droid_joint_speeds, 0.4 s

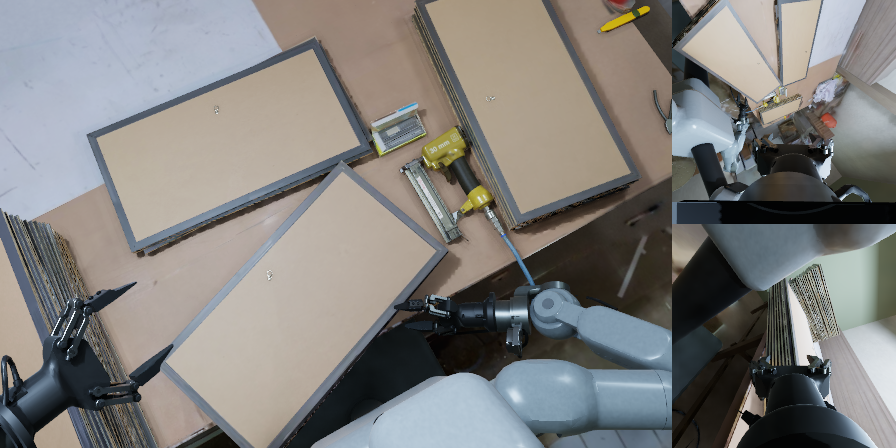R joints 9 -31 -98 135 -41 32 16, 209 -148 82, 45 82 -36, 47 13 87, 89. L joints 44 51 -37 -86 76 6 -86, 335 189 643, 27 -81 -52, 87 -2 49, 89. Camera 178 29 1363, 21 -11 -97, -47 -88 0

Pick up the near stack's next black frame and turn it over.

[-0.04, 0.29, -0.03, 0.00, 0.12, -0.35, -0.16, 0.00, 0.00, 0.00, 0.00, 0.00, 0.00, 0.00, 0.00, 0.00]
